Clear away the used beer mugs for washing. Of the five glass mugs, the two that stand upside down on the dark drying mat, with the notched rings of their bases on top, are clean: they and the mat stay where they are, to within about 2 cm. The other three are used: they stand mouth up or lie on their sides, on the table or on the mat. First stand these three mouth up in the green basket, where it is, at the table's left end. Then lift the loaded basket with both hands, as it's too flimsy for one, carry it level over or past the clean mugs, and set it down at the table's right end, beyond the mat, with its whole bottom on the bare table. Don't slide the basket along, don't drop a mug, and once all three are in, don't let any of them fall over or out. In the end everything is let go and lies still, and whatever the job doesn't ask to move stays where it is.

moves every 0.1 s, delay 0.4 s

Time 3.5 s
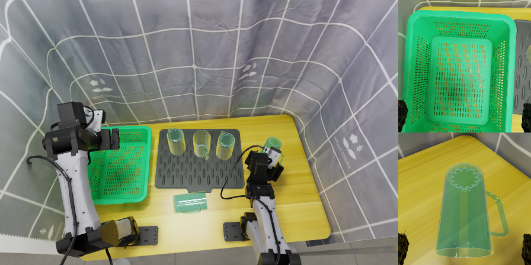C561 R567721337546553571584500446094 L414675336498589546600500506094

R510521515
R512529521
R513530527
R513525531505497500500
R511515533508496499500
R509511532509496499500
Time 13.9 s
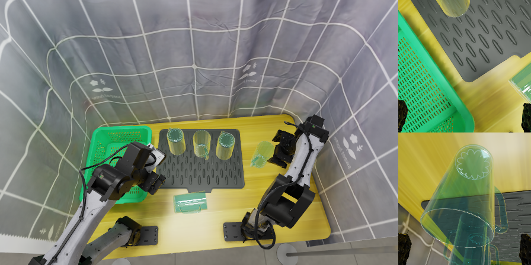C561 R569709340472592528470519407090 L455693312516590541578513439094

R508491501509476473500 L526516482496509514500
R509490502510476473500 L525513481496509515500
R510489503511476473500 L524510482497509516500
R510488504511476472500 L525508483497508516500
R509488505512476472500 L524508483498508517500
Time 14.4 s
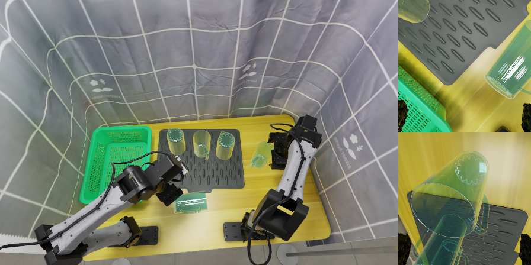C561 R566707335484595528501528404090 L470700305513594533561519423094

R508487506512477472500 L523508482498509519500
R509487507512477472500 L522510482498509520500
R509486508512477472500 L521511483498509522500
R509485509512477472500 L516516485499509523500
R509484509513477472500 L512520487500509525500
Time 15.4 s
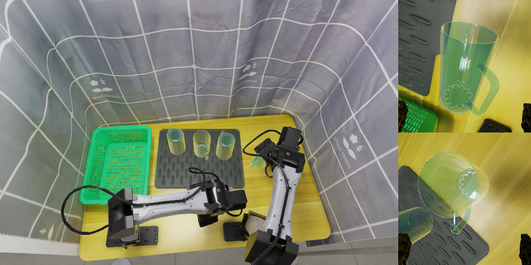C561 R563705330506590543563530428090 L497717290479595523523528407094

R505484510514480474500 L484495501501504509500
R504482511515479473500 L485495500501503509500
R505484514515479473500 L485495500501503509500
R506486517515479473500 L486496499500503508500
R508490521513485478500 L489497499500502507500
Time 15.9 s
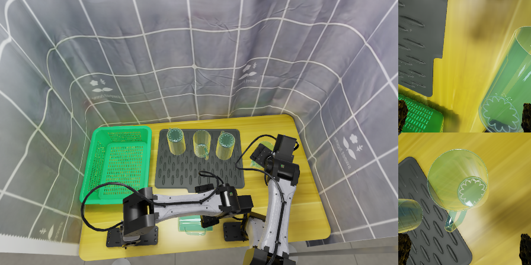C561 R561704329510585552582522447090 L498723291469592525517532407094

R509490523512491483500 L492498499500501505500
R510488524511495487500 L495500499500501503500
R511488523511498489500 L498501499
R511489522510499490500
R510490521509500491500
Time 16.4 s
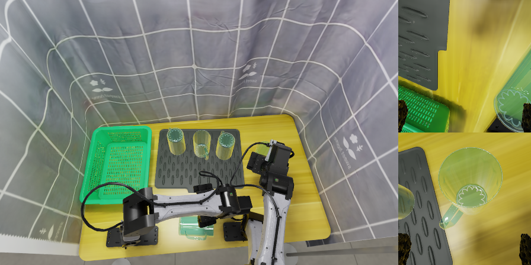C561 R559707328512579560595508470090 L495722291465590527513533407094

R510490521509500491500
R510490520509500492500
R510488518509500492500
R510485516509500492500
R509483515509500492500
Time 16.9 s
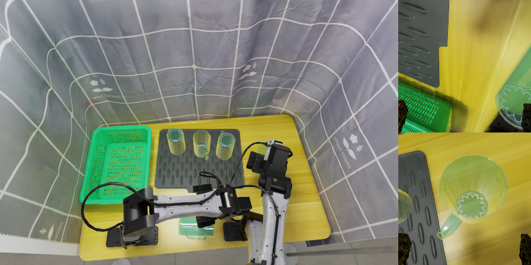C561 R560709331513576563596506473090 L494721291463589528511534407094

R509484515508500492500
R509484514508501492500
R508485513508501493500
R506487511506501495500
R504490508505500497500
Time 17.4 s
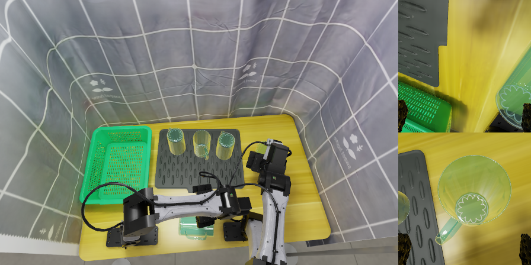C561 R560710332513577563596505474090 L493722291463589527511534406094

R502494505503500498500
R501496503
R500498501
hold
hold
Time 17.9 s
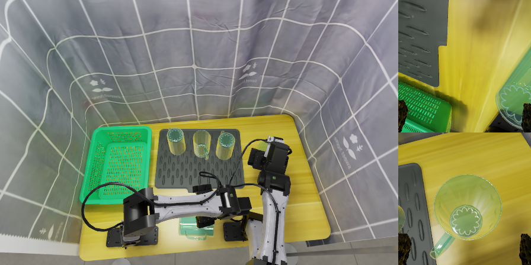C561 R562707335518572567596501474090 L493722291463589527511534406094

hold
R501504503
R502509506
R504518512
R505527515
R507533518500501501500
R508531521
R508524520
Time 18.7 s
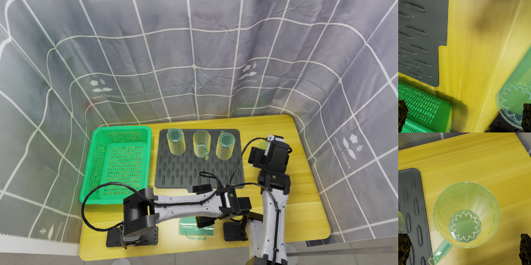C561 R563708337518571568596500474090 L493722291463589527511534406094

R508518519504501500500
R506511514504501500500
R505508511503501500500
R504505505
R503505502
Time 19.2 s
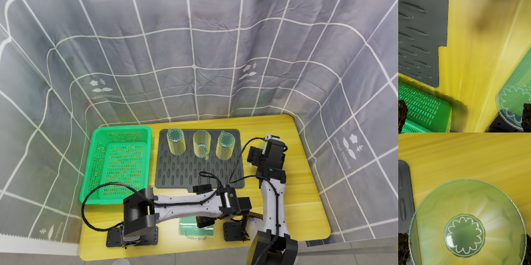C561 R565720343518573566596500473090 L494722291463589528511534406094

R503505499
R502507497
R502508496498501502460
R502508496498501502460
R500507497498501502471
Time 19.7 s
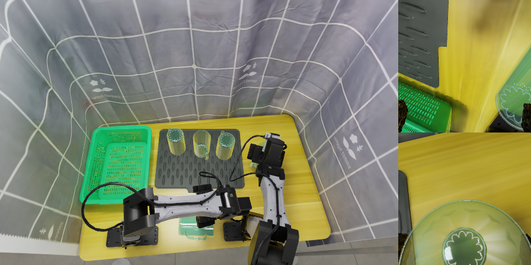C561 R566721347519570569596500473090 L494722291463589528511534407094

R500507497498501502471
R500507497498501502471
R500502496
R499498496
R499485495498500501490
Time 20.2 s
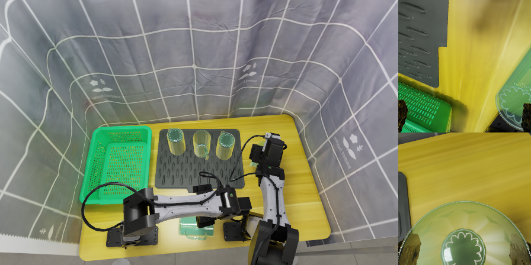C561 R566721347519570569596500473074 L494722291463589528511534407094

R499472494498499501490
R498458492498497501490 L500495498500501498500
R496444492501495500490 L501491497499502496500
R494438493503492499490 L501488496499502494500
R483443488503490499490 L502476491499505487500
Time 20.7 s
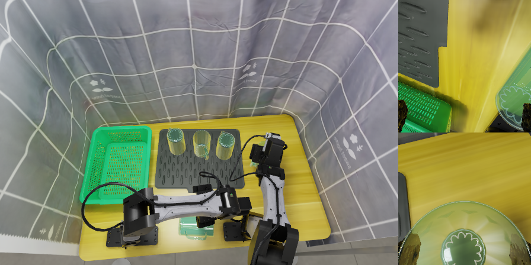C561 R566721347519571568596500473074 L494722291463589528511534407094

R473451483501488500490 L503465485498508481500
R463461480501487500490 L505461475498511479500
R458466480501486500490 L507465469498511480500
R455471481502486500490 L508479463498511485500
R458473481502489500490 L508490460499509489500
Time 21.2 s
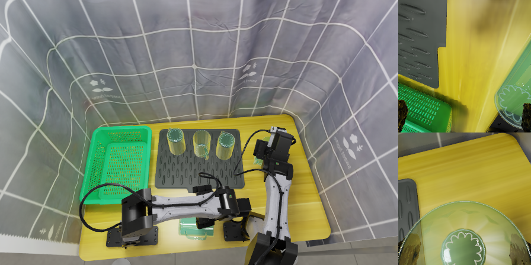C561 R566707344517572568597500476074 L494720290467590529510533406094

R459472481503491500490 L509497460500506492500
R464472482504493500490 L509500462500503493500
R479473486504498500490 L507499475499500494500
R485475488504500499490 L506507483499497498500
R487475489504500499490 L505513487500496502500
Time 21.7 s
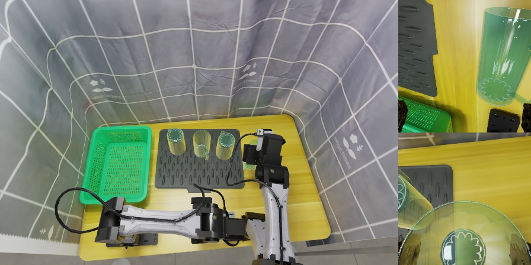C561 R550701338503574568600501495074 L496711276488594533498533406094

R485475489505499500490 L505517487500496504500
R491475491506501500490 L505513489499497503500
R498475494506502500490 L504509494499496502500
R501476497506503500490 L503507498498495502500
R502477498506503500490 L503507499498495502500
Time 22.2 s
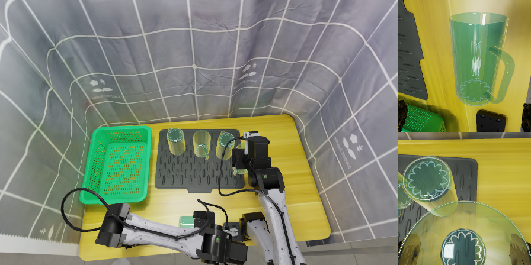C561 R538699334497575566600501504074 L497714267488593535493535406094

R502477498506502500490 L503507500498495502500
R501478498506501500490 L503506500498495502500
R501478498506501500490 L502506501498495502500
R500480499506501500490 L502505502498495502500
R500488498504501500490 L503502502498495500500
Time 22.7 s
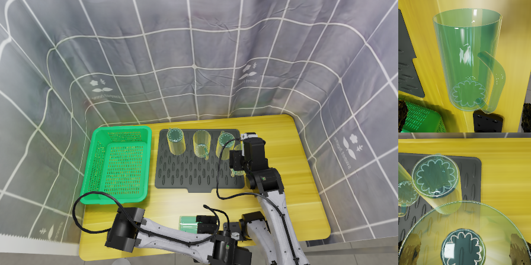C561 R537698333497575566600501504074 L497719266481591537491536407094

R501497499 L503499502498495499500
L503498501498495498500
L503497501498495498500
L503497501498496498500
L503497501498496498500
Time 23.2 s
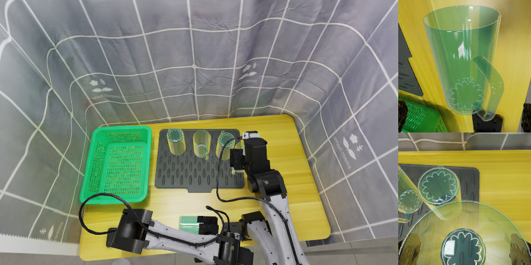C561 R537692332497571571600501503074 L497722266477590537490535407094

L503497501499496498500
L503497500499498498500
L502498499
hold
hold
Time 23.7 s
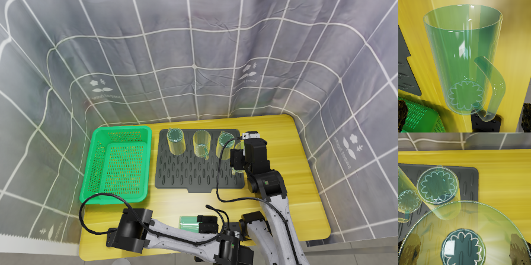C561 R537692332498571571600500503074 L497722266476590535493535406094

hold
L499504503
L498510505
L496521509500499500500
L493532511
L492538513
L494539513
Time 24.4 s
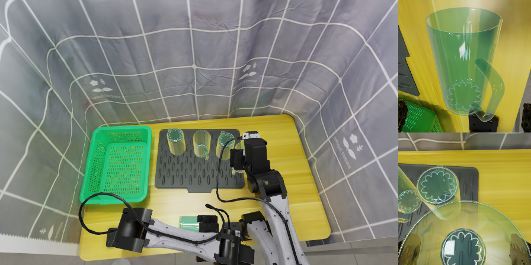C561 R537692332498571571600500503075 L498722266477591534495534406094

L497536511500502499500
L498531510
L500524508500503499500
L499520507500504500500
L498514505501504501500
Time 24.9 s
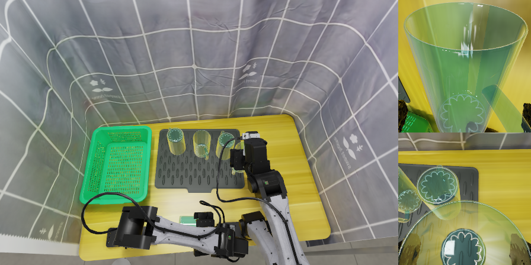C561 R537692332498571571600500503075 L494733271474591533499534406094

L497510504501504501500
L496508503501504502500
L495507503501504503500
L494507503501503503460
L494507503502503503460
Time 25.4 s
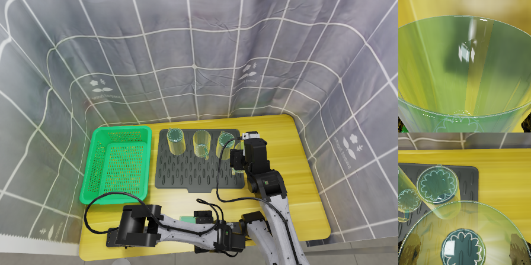C561 R537693332498571570600500503075 L495739272476592531501532405094

L494506503501503502469
L494507500500502502472
L494507499499502502472
L494507499499502502472
L494501499499502502490
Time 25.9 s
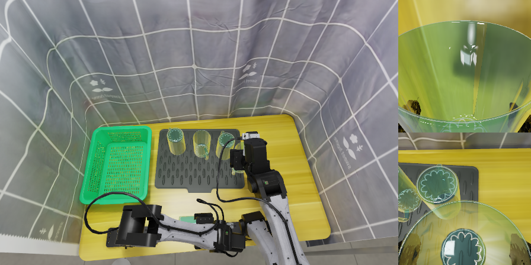C561 R537693332498571570600500503075 L495739273477591533499534406073

L494495499499502502490
L494479499499499500490
L495463499498495497490
L494444500498489492490
L495429502498484486490
L488425508499480483490
L480429514499478484490
L472442520500478487490
L470451524500479488490
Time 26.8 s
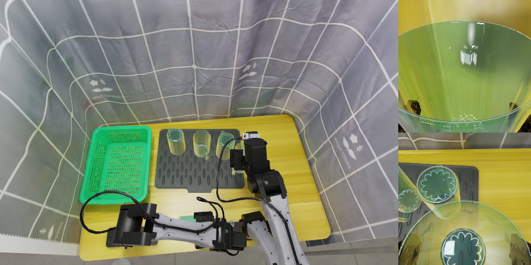C561 R537693332498571570600500503075 L496732274479593531505533406073

L470462527501481488490
L471468529502482487490
L472474530504484486490
L471481530505484487490
L471485532506485487490
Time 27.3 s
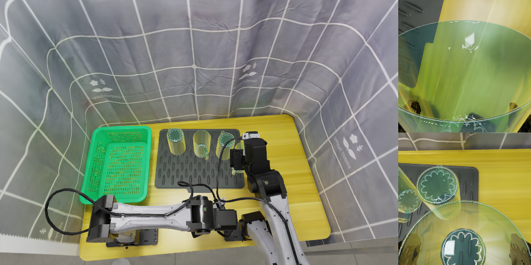C561 R537693332498571571600500503075 L491711282491596527535529411073

L476486535507485486490
L479485537509486485490
L481484537511487485490
L482484537512488485490
L481484538513488485490
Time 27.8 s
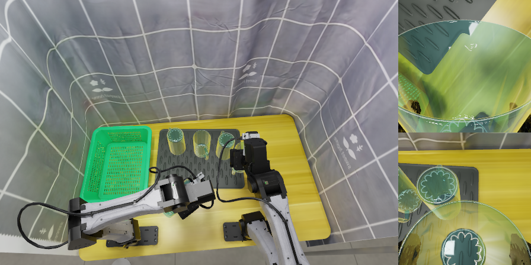C561 R537693332498571571600500503075 L479704295496596528560525424073

L481483538515488486490
L481482538516488486490
L482481537517488487490
L481480538517488487490
L480479538518488487490
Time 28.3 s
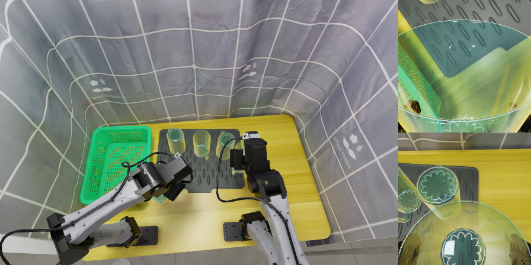C561 R537693332498571571600500503075 L467702309501594535579521442073

L479478538519488488490
L480477537520488488490
L480475537521488489490
L478474537523488489490
L477473537524488490490
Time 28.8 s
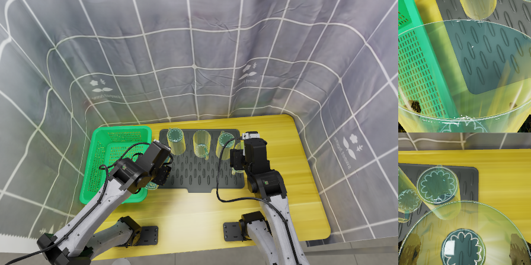C561 R537693332498571571600500503075 L454700321499589547591520464073

L476471537525487491490
L475469538525487493490
L474467538526487494490
L471467537527487495490
L470466536527486496490
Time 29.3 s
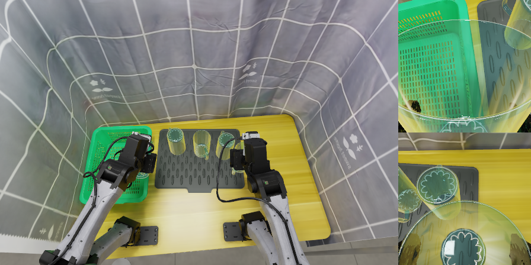C561 R537693332498571571600500503075 L440698331493581558598517489073

L468464536528486498490
L467461536529485499490
L464462537529484500490
L462465537528482502490
L459468537528481503490
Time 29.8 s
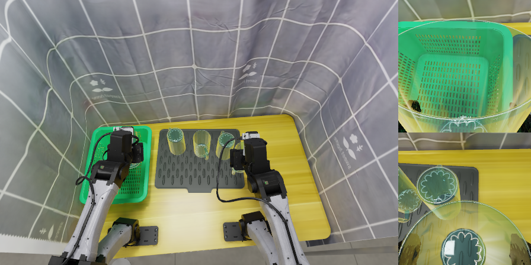C561 R537693332498571571600500503075 L427697341482572567598513512073

L459474535529479504490
L459477532530479505490
L470474525527484504490
L476475522527485505490
L481476519527485505490
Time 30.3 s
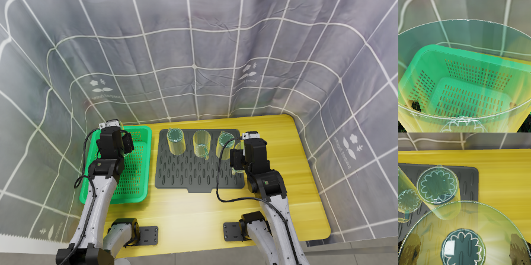C561 R537693332498571571600500503075 L413696350467560573594511533073

L483482517526485505490
L487479514523487504490
L491474512523489503490
L495471511523491503490
L498475510522492503490
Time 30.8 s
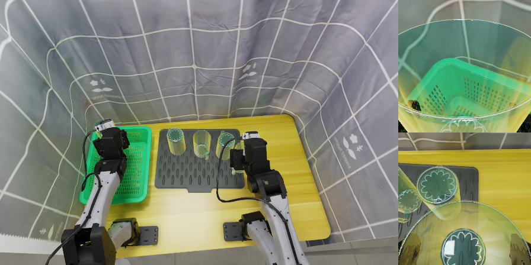C561 R537693332498571571600500503075 L403702355452549572586511550073

L499479509519492503490
L499478508519493502490
L499477508519493502490
L499477507519493502490
L500477507518494502490
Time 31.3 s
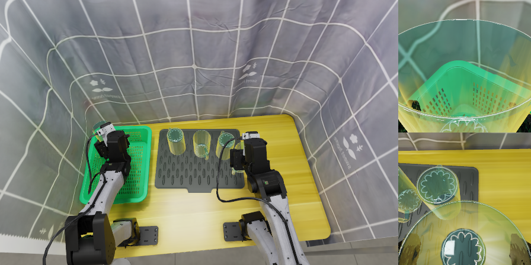C561 R537693332498571571600500503075 L401706356443542571580511558073

L500475507517495501490
L500472506516496501490
L501472506516497500490
L502473506515497500490
L502474506514498500490
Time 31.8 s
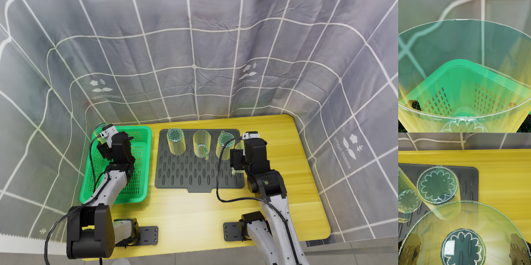C561 R537693332498571571600500503075 L400709357439538569577511563073

L501477505512498500490
L500480504510499500490
L500484503508499500490
L501487502506500500490
L501490501504500500490
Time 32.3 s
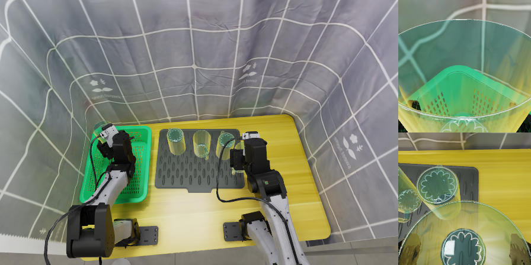C561 R537693332498571571600500503075 L400707357437534570576508565073

L500494500
L500496500
hold
hold
hold
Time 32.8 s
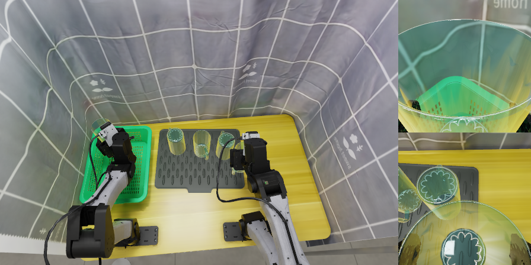C561 R537693332498571571600500503075 L400703358436528571575503566073

L500507500
L500514500
L499527499499500501490
L499540499
L499549500497500502490
L499548501498500502490
R492499498500498500490 L498540502
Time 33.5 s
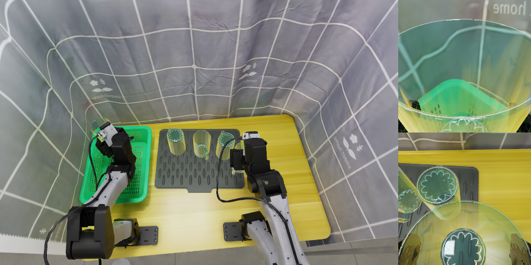C561 R537693332498571571600500503074 L400703358436526572575501566073

R484498496500497500490 L498534502
R471497493500494500490 L498525502
R467496492500495499490 L498519501
R466494491500496499490 L498512501
R468491491501498499490 L498512499
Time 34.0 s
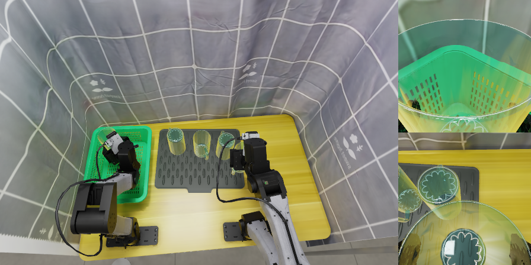C561 R536693332496571570600501505074 L400721357436529571575503566073

R469488492502499499490 L498512498497501502490
R470487492502500499490 L498513497496501502490
R472486492503500498490 L498513496495501502518
R472486493503500498490 L499514496495501502518
R471487494503499498490 L501510493494501502515
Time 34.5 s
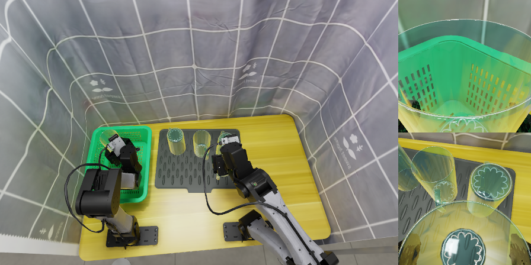C561 R517694328484572568598501522074 L400725358436525572575500566073

R471488496503499498490 L504508489492500502500
R469487497503499499490 L509498483492500501500
R467486499503498499490 L514485479493500501500
R470484501504498500490 L517479474493500501500
R473484502505499501490 L516484471491499500500
